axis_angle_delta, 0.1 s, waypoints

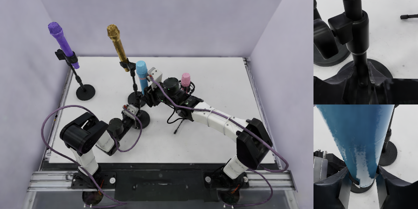R 330 65 224, 54 77 -34, 79 -60 -9, 38. L 321 103 70, 83 -54 -11, -54 -84 1, 15. Camera -162 14 960, 51 0 -86, 0 -100 0

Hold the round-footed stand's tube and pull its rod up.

right position: 0.3 1.0 6.3; rotation: 0.77 -0.64 0.07 10.0; gripper: 0.0
left position: -0.6 1.0 -2.9; rotation: 0.53 0.82 0.23 6.6; gripper: 0.0
